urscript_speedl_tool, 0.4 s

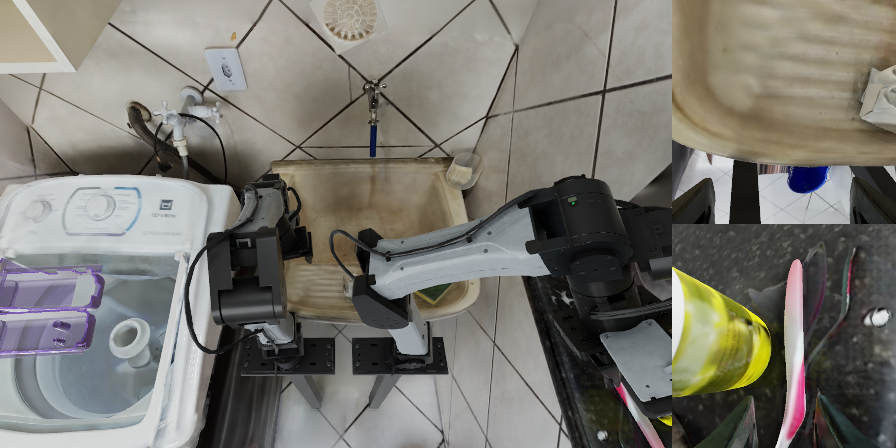R 336 463 83, 46 73 -51, -89 41 -22, 31. L -120 784 397, 16 98 -8, 98 -15 13, 66. Camera 511, -2 84 54, 100 3 0

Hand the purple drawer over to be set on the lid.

speedl(in_tool([0.000, 0.000, 0.000, 0.00, 0.00, 0.00]), a=5) # right
rq_move(175) # right
speedl(in_tool([-0.024, 0.173, 0.143, -0.28, -0.08, 0.59]), a=5) # left
rq_move(83) # left
